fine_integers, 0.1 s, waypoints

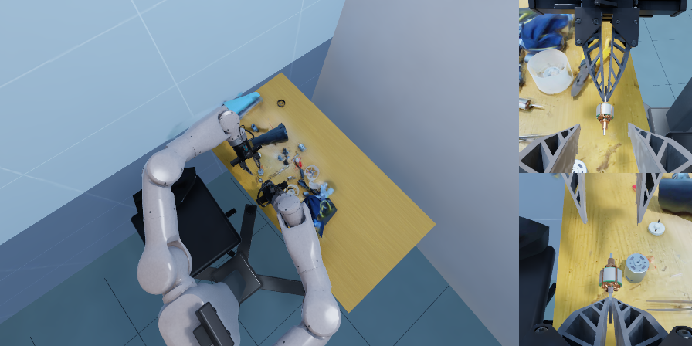R 414 280 90, 3 69 -72, 100 -4 0, 2. L 416 342 119, 0 -74 -67, -100 0 0, 35. Camera 259 83 1136, 16 23 -96, 81 -59 -1
41446,27951,9040,-18165,-17438,-7286,160,41623,34177,11916,17240,-17328,7674,3508

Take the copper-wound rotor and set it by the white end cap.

41574,28066,9374,-18252,-17262,-7371,0,41564,34223,11759,17320,-17298,7673,3413
